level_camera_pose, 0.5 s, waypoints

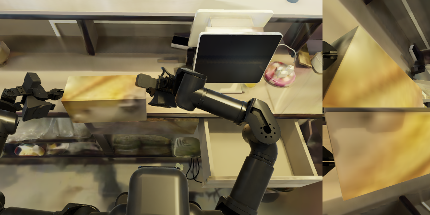R -37 795 560, -49 75 44, 14 -43 89, 0. L -425 789 532, 57 58 59, 61 19 -77, 0. Camera 958, 2 86 51, 100 -2 0
R491699390451575544514457589000 L394697383557558559561519423000

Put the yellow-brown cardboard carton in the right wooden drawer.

R525696385468585543516460590000 L432696380569557544550505414000
